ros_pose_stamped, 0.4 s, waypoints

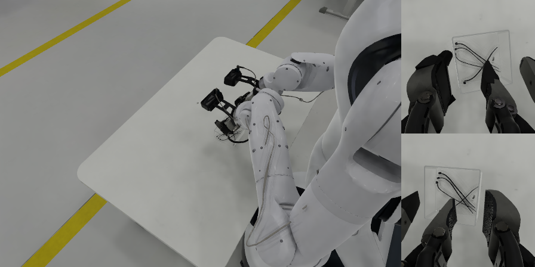R 350 -29 107, 52 20 -83, 11 -98 -17, 29. L 349 53 109, 52 -22 -83, -11 -98 19, 28. Camera 93 562 824, 34 -48 -81, -81 -58 0
right_pose: {position: {x: 0.3496, y: -0.0289, z: 0.1070}, orientation: {x: -0.956, y: -0.031, z: -0.274, w: 0.098}}
right_gripper: {position: 0.0287}
left_pose: {position: {x: 0.3494, y: 0.0526, z: 0.1089}, orientation: {x: 0.956, y: -0.028, z: 0.274, w: 0.105}}
left_gripper: {position: 0.0278}

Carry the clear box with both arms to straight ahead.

right_pose: {position: {x: 0.3503, y: -0.0293, z: 0.1087}, orientation: {x: -0.956, y: -0.027, z: -0.274, w: 0.099}}
right_gripper: {position: 0.0294}
left_pose: {position: {x: 0.3512, y: 0.0552, z: 0.1083}, orientation: {x: 0.955, y: -0.026, z: 0.276, w: 0.101}}
left_gripper: {position: 0.0290}
